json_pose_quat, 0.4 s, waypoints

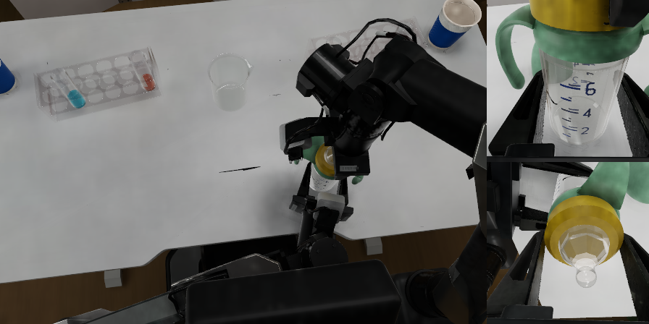R 246 -157 130, 1 -1 -100, 99 -11 1, 60. L 240 -152 55, 94 -34 -3, -34 -94 0, 59. Camera 55 26 706, 33 -4 -94, -13 -99 0
{"right": {"position": [0.246, -0.157, 0.130], "rotation": [0.005, 0.745, 0.667, 0.001], "gripper": 0.060}, "left": {"position": [0.240, -0.152, 0.055], "rotation": [0.122, 0.708, -0.122, 0.685], "gripper": 0.059}}

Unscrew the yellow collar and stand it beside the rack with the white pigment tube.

{"right": {"position": [0.247, -0.155, 0.131], "rotation": [0.002, 0.409, 0.912, 0.000], "gripper": 0.019}, "left": {"position": [0.238, -0.154, 0.054], "rotation": [0.125, 0.708, -0.126, 0.684], "gripper": 0.018}}
